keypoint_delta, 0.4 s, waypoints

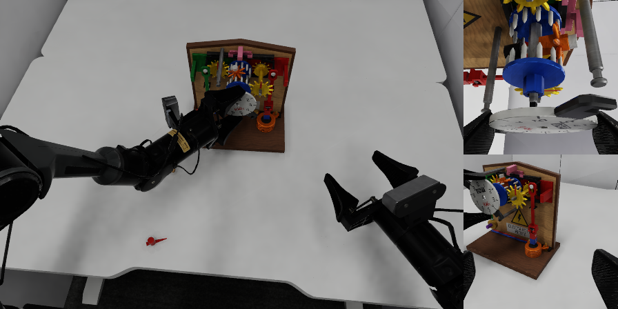R 203 483 249, -42 17 89, 90 1 43, 90. L 8 514 408, 75 3 66, 6 -100 -1, 75. Camera 702, 0 87 50, 100 0 0

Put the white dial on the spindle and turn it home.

R501500500494501497502500503 L500504501499546502502465499
